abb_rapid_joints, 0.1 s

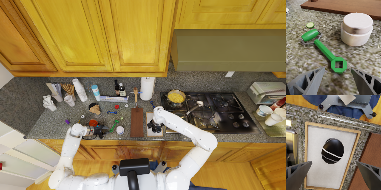R joints 17 -38 -5 -108 0 -44 84, 430 -165 116, 21 3 -98, -11 99 1, 73. L joints 63 -25 -67 -80 -26 13 -74, 471 270 23, 27 -70 -67, -94 -33 -4, 43. Camera -87 -37 1111, 67 -4 -74, -6 -100 -1
T_ROB_R: MoveAbsJ [17.3,-38.2,-5.0,-108.4,-0.2,-43.7,84.1], vmax, fine, tool0;
T_ROB_R: g_MoveTo 72.7;
T_ROB_L: MoveAbsJ [63.0,-25.3,-67.4,-80.0,-25.6,13.1,-73.9], vmax, fine, tool0;
T_ROB_L: g_MoveTo 43.1;

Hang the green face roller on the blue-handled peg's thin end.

T_ROB_L: MoveAbsJ [62.6,-25.6,-66.5,-80.0,-25.5,12.9,-73.3], vmax, fine, tool0;
T_ROB_L: g_MoveTo 42.5;
